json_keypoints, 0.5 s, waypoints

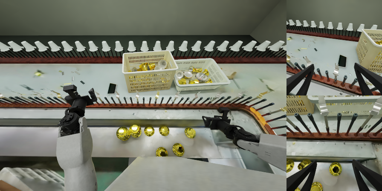R 351 -383 355, 72 1 -70, 1 -100 0, 78. L 458 409 510, 94 23 -26, 24 -97 0, 90. Base. Head 0 58. Camera 160 61 944, 53 0 -85, 0 -100 0
{"right": {"points": [264.6, -383.6, 438.3, 350.2, -333.8, 354.8, 351.4, -431.7, 355.0]}, "left": {"points": [345.7, 380.9, 541.1, 471.2, 355.6, 509.4, 444.9, 461.9, 509.7]}, "base": [0.0, 0.0, 0.000], "head": [0.000, 1.014]}

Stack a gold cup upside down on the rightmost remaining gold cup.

{"right": {"points": [221.6, -330.6, 261.1, 296.1, -271.9, 172.2, 306.9, -371.4, 171.8]}, "left": {"points": [345.7, 380.9, 541.0, 471.2, 355.8, 509.2, 444.9, 461.9, 509.7]}}
